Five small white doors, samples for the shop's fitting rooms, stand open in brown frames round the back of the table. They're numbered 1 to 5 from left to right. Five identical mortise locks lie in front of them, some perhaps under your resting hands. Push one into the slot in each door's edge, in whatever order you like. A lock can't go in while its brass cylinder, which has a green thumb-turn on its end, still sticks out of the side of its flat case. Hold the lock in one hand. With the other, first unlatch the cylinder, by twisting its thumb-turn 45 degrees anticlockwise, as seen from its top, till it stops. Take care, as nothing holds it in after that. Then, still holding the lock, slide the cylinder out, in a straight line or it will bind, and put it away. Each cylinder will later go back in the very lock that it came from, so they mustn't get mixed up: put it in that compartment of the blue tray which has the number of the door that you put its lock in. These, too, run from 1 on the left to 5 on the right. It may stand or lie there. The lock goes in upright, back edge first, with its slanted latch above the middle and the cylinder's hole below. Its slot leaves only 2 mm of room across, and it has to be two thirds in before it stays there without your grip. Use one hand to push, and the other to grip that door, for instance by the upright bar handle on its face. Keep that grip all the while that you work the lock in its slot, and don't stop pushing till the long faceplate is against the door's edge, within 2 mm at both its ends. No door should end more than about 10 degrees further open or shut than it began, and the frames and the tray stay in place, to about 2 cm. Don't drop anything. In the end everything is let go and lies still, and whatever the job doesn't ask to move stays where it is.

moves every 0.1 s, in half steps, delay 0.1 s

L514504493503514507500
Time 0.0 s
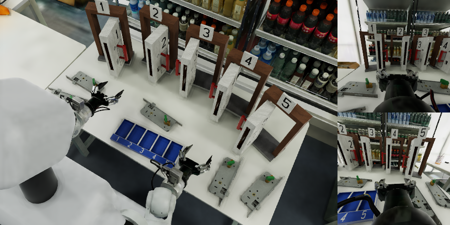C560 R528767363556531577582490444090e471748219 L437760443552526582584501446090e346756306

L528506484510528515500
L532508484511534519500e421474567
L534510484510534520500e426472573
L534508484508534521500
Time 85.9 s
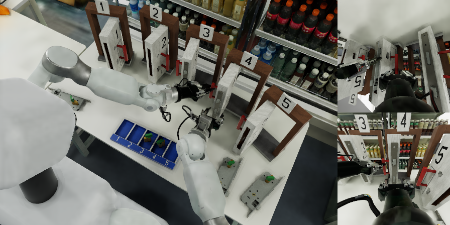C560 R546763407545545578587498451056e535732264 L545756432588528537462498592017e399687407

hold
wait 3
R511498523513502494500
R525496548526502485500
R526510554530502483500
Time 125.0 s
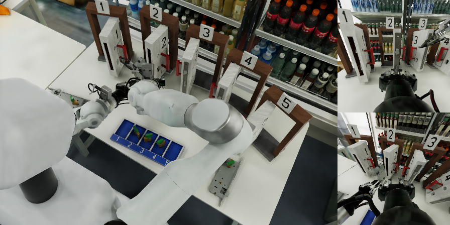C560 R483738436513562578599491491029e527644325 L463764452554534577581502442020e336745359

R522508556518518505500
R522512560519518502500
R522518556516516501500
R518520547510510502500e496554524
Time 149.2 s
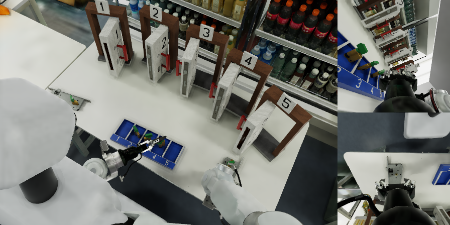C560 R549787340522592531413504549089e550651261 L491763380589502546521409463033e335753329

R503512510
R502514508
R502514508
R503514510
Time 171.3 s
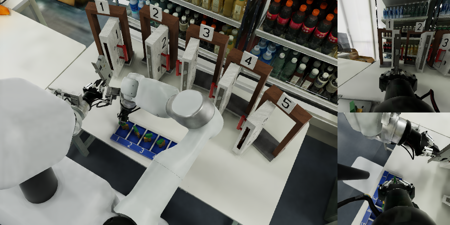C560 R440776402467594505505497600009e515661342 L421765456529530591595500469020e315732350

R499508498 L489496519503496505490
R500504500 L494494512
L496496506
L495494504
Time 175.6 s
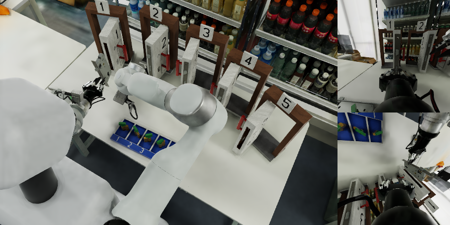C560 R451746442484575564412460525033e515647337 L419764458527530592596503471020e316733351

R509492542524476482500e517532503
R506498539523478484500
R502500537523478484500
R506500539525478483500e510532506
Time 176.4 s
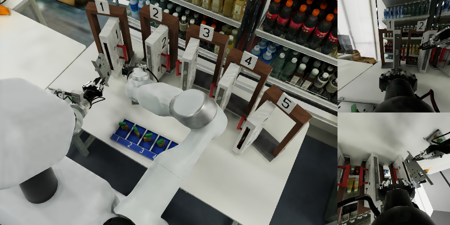C560 R450744458474550583404484479033e517658340 L419764458527530592596503471020e316733351

R498514532532482487500e509562509
R501518530530484488500e512576506
R500520533517492494500
R499514534505498497500
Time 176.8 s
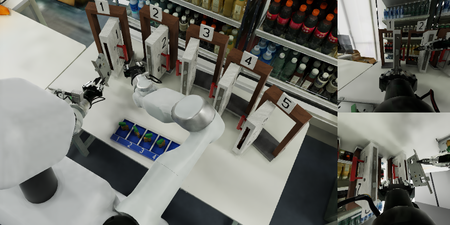C560 R449746464466535587407498464033e517668342 L419764458527530592596503471020e316733351

R492508530e496540506
R496508524502500499500e504544500
R503508521
R504506518502500499500
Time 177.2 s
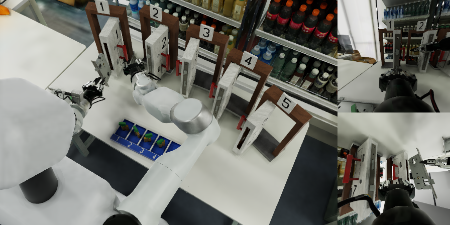C560 R447748469465533588407500463033e516675343 L419764458527530592596503471020e316733351

R496504515
R498506514e500530500
R498506514502500499500e502534499
R503506510
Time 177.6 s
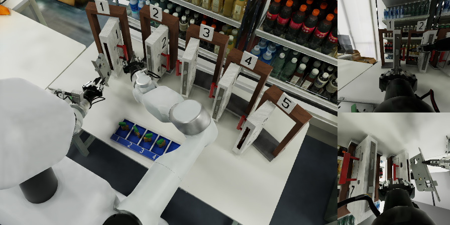C560 R446749472464532588408501462033e515679344 L419764458527530592596503471020e316733351

R505504506
hold
hold
hold
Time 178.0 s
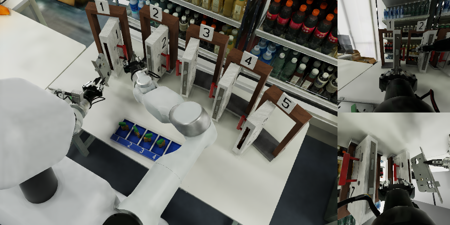C560 R447749473465531588407501463033e514681344 L419764458527530592596503471020e316733351

hold
R489506519 L500498500499498498490
R478512533 L502496499
R482508527 L502496499
R492508524 L500496500
R495508527500500500500e485530505 L500496500499498498490
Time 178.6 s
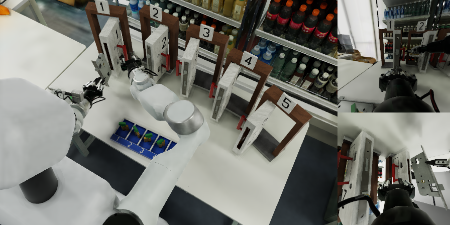C560 R443751478464532588407501462033e510684347 L420764458526530592596502472020e317733350

R489508523e489542501 L500496500
R497506521 L501496502
R497504517 L500498504
R496504515 L500498504
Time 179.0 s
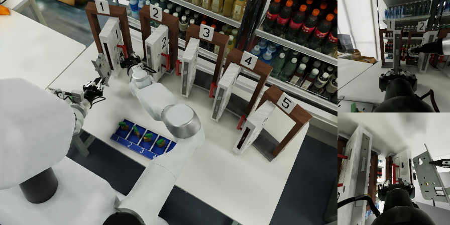C560 R441752482464532588408502462033e508692347 L420764458526530592596502472020e317734350

R499504512
R499504512 L500500504
R497504512 L500500504
R498504510 L500500504
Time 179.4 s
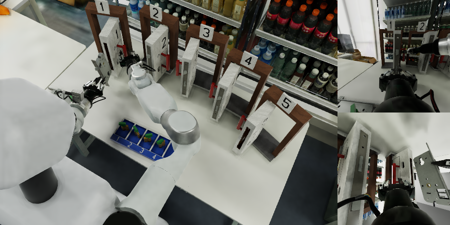C560 R440753484464532588408503461033e507700345 L420763459526530592596502472020e317734351

R502502504500502504489 L502502504
R503500501499500503489e500502500 L502502504
R503500501500500500480e501492502
R505498502502500499485
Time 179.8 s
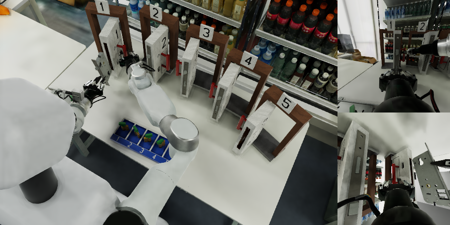C560 R440753485464532588408500462022e506708343 L420763459526530592596502473020e318734351

R503500501500500500490
R500500500500500500494
R502500499500500500494
R502500499500500500494
R500500500500500500504
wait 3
L498500505
L498498510
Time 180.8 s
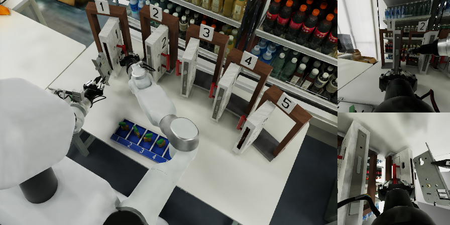C560 R440753485464531588408501462016e506707343 L420764459526530592596502472020e318734351

L498496514
L499494516
L500496513
L499498512
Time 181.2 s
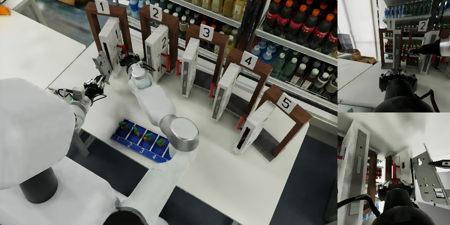C560 R440753485464531588408501462016e506707343 L420764461526530592596502472020e318734352

L500498509
L500498509
L502496513498500501490
L502496514
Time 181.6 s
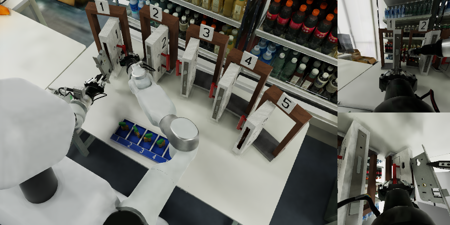C560 R440753485464531588408501462016e506707343 L421764463526531591596502472020e319735353

L502492513
L502494513496498502490
L502496514495500503490
L501492515
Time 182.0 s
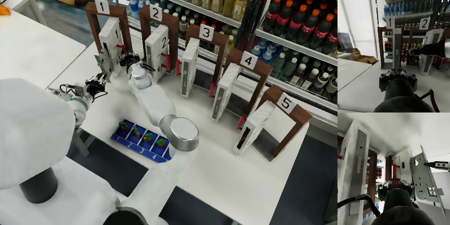C560 R440753485464531588408501462016e506707343 L421764465526534591596502472020e320735354

L501494515496500502490
L501494515
L501492515496500502490
L501496515495500503490
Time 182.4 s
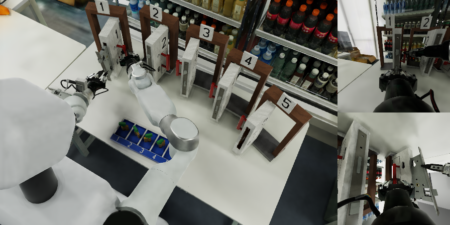C560 R440753485464531588408501462016e506707343 L422763467525536590596502472020e322735356

L502494517
L501494515496500500490
L502494513
L501494515496500502490
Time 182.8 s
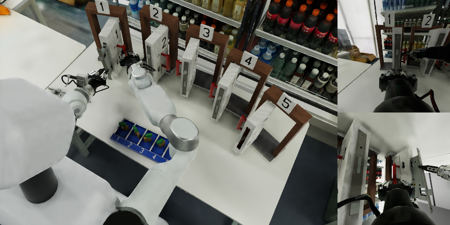C560 R440753485464531588408501462016e506707343 L423763470526540588596502471020e323735359

L501496515496500502490
L502494517496500502490
L503494516496500502490
L502494514
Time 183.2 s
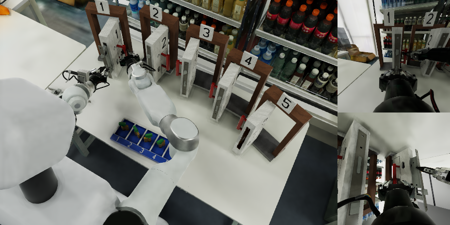C560 R440753485464531588408501462016e506707343 L424763473525543587596503471020e324735361

L502494514497500499490
L502496514496500500490
L501494515
L500500509
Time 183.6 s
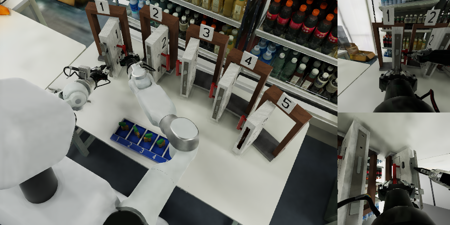C560 R440753485464531588408501462016e506707343 L425762475526545585595502470020e326735363

L498508505e498490510
L499506503e496490511
L498504501
L497504499
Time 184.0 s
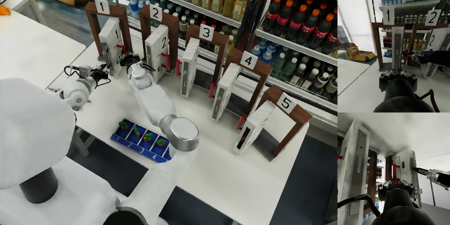C560 R440753485464531588408501462016e506707343 L425763476526545586595502470020e326734364

L496504500
L496504500
L497504499
L497504499
L497504499
L497504499
L497504499
L497504499
L499504498
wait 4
L499502498498500501538
L499502498498500501538
L502500499500500500533
L503498501500500500514
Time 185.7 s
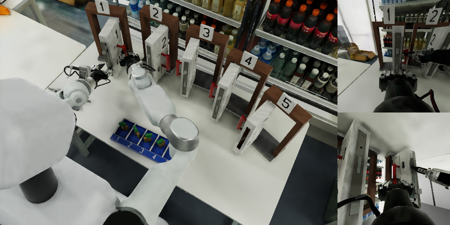C560 R440753485464531588408501462016e506707343 L424763476525546585596502471049e326734364

hold
hold
L503496501
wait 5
L509500529515500495500
L519498558529502491500
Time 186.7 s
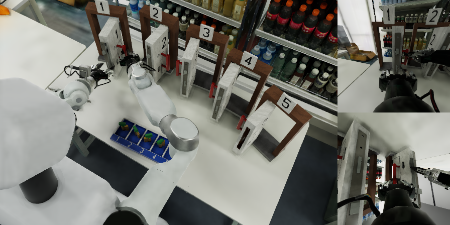C560 R440753485464531588408501462016e506707343 L425762477525543587596502471057e327734364

L518516560529502491500
L513514554525500492500
L509514542520500495500
L508508534514500498500
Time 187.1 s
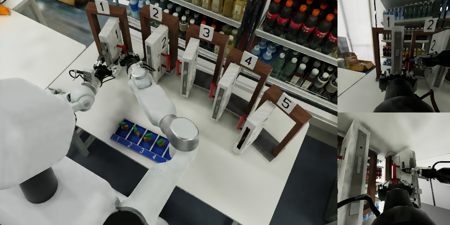C560 R440753485464531588408501462016e506707343 L429761488529523593595501470057e331738365

L506506531510500497500
L507504523508500498500
L505504520
L505504515
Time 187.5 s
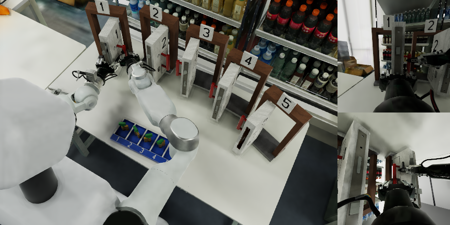C560 R440753485464531588408501462016e506707343 L430762493529516594595502470057e335740366

L503498512
L503500510
L504500513
L503502512
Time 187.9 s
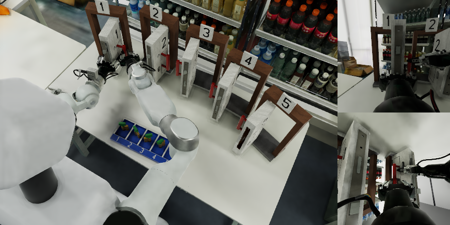C560 R440753485464531588408501462016e506707343 L431762495529515594595502470057e337740367

L503500510
L503502510
L503500507
L501502502
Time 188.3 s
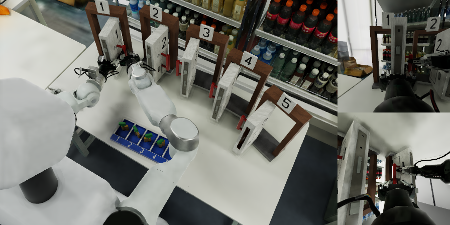C560 R440753485464531588408501462016e506707343 L431762497529515594595502470057e338740368

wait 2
L498500496
L496500491
L491500478496502502500
L485504469493500503500
R500500500500500500514 L481500456490500503500
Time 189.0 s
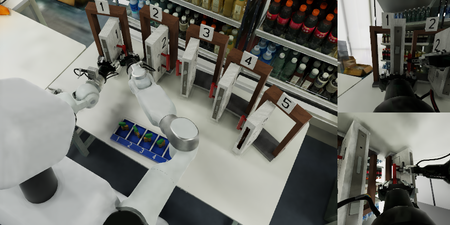C560 R440753485464531588408501462016e506707343 L431762495529517594595502470057e336740367

L481500442488500503500
L477498433488500503500
R500500500500500500496 L479498428490502503500
R500500500500500500504 L479498433493502503500
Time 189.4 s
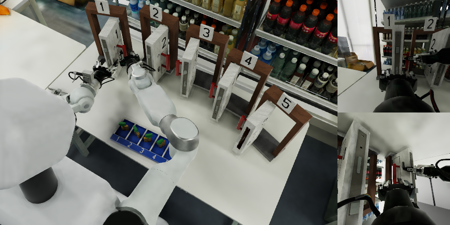C560 R440753485464531588408501462028e506707343 L427763484528526592595502470057e329737363

L480500436493502503500e465492464
R508494480 L484496448493512512534e455470480
R516486459 L483494459492522520534
R526480443501500497500e567450477 L480486472493524523524
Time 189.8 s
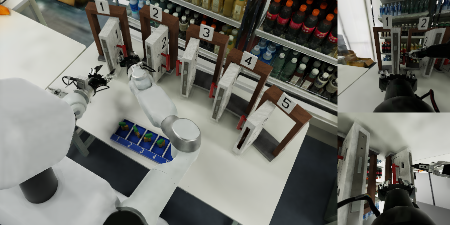C560 R441753483464531588408501462032e509706342 L424763472532533589593506464075e320732359

R522476436500496496500e567432479 L481488474493522521507
R515482444501494493500 L487492477494518516500
R518486445505492482500 L481492478495520518500
R517490434507486472500e546426480 L477496471492524524500
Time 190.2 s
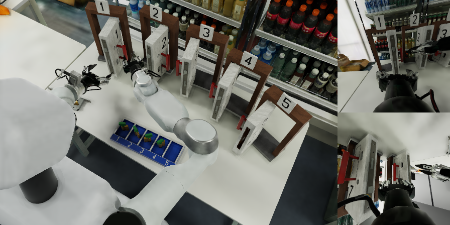C560 R446749471463532587409505460032e521697337 L422761467540542581585516450090e311718362

R516492455504490480500e529430491 L480492485497514517500
R517496456505490478500 L481490485496516515500
R518500440508488472500 L474498473493522521500
R520500455507492479500 L474490488497516517500
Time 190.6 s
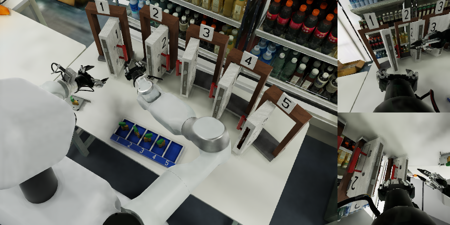C560 R449748461462534586415522453032e527686334 L418761463545552573575524438090e305704364

R514502451507492479500e519456484 L476496483495516518500
R517500439511490472500e521448479 L468500475493522521500
R517502452507494479500 L472494489497516517500
R513504449508494480500 L470498488495516518500
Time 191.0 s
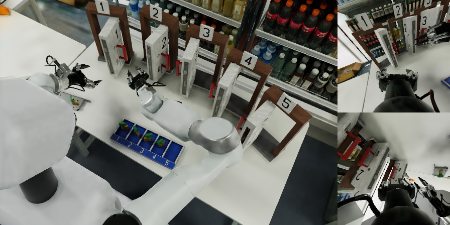C560 R453748451463535586423539450032e532678329 L413760459546560565562530428090e301686366

R512504437512492474500 L463502478491522522500
R514508451507496481500 L467494491495514518500
R509506449508496480500 L464498491495516518500
R515504439514496473500 L459502480493522521500
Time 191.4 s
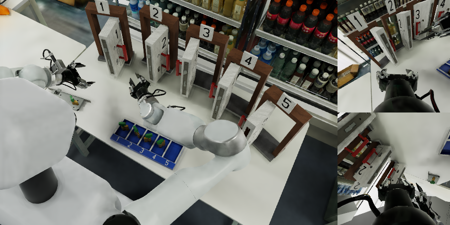C560 R455748440464534587432554451032e535673325 L408759456546568557549534419090e302670367

R512510447508496480500 L460498495497514517500
R508508447508496480500 L462500490494516516500
R513504440516498473500 L456502481491522522500
R507510450508498480500e502482495 L461496497495514518500
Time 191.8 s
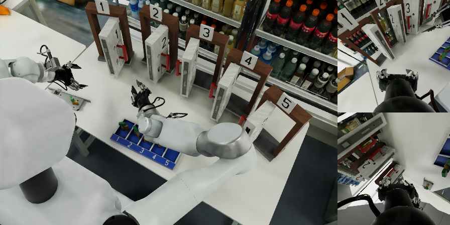C560 R458749430468532589444569455032e537670322 L401760452545577546533534412090e304655367

R505512446509498482500e501484497 L462498494494514516500
R511504439516498474500 L453500485493522521500
R504514445508496480500 L459498493495516518500
R506512448509498482500 L461502492493514517500
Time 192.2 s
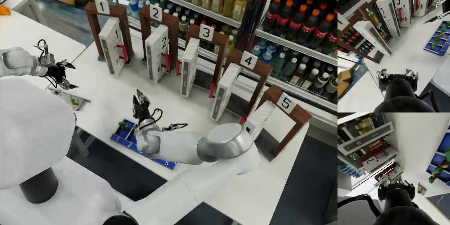C560 R459751419471529591456581461032e538668321 L394759450540584538517534407090e308645367

R513506440516500477500 L455504484490520520500
R507516446509498482500 L461496497494516516500
R507516446510498484500 L462500494494516516500
R510512438516500479500 L455504484491520522500
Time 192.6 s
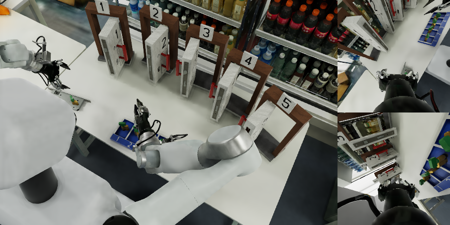C560 R461752409473523593469590469032e539669320 L386760447534590528502530404090e311639368

R506520444508500485500 L464502491493516519500
R506518444508500485500 L467506491494516516500
R513512438516500479500e493524512 L459512484490520520500
R508522443510500484500e490522516 L466510490493514517500
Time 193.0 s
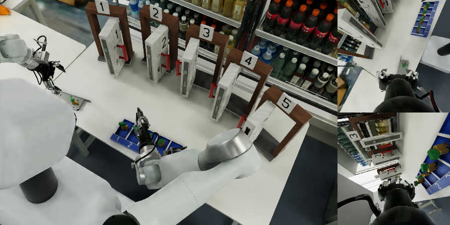C560 R463753398476516596481596479032e539673320 L378761443525595519486523404090e316634370

R503522450511498486500 L475514494494514516500
R505516451513498485500 L477520489493514517500
R509524454509500487500 L479518493493514517500
R509514469508502489500 L483514493494510512500
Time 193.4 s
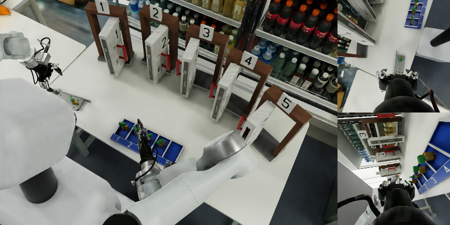C560 R464756387476510597492599487032e538679322 L373764442515598513474516405090e320632373

R508514474507500492500 L489516496494508512500e516504519
R507512479508500494500e497520504 L494518496494508512500
R509514482505500493500e495520504 L499516498495508509500
R503512483504500494500 L496512497497506508500
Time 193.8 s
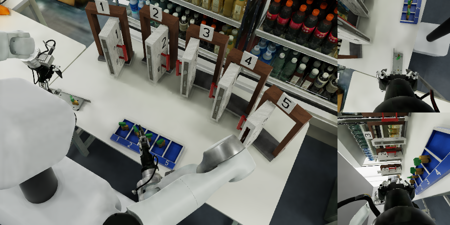C560 R465758382477506597497600493032e538684321 L371767441508599509468511406090e324632377

R504508485506500495500 L496512497497506508500
R505508487506500495500 L495512498497506508500
R507510488505500496500 L495512498495506509500
R506508488505500496500 L497510499496506506500
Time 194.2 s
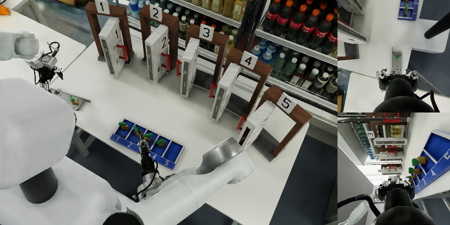C560 R465760380477503597501600497032e538687320 L370770440504600507464508407090e327632380

R505506493 L500506500
L499504498
hold
hold
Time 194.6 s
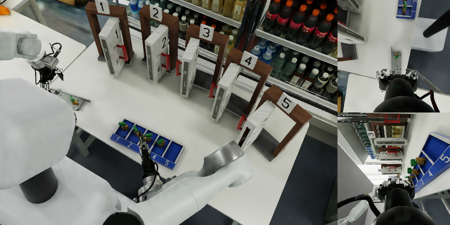C560 R466761378477502597502600498032e539689319 L370771440502600506462506408090e329632382

hold
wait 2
L498530501
L496560500500498500500
L495550494
